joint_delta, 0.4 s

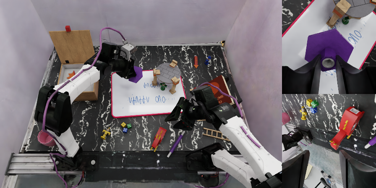R joints 25 50 42 -49 -26 55, 143 -128 168, 27 59 -76, -27 -71 -65, 54. L joints -24 101 79 -18 27 5, 401 48 177, 44 -69 -57, -73 -65 22, 26. Camera -168 12 930, 51 -1 -86, 0 -100 1

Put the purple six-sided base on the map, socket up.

R590553515394666607490 L500711791196383611474
